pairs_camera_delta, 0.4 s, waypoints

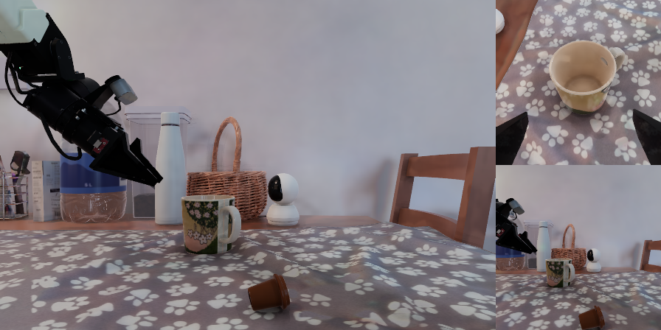R -142 20 494, 78 61 13, 17 0 -99, 87. Camera 131, -1 -100 0

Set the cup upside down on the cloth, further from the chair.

position x=+77 y=+63 z=+11 rotation rx=-0.7 ry=+0.2 rz=-0.6
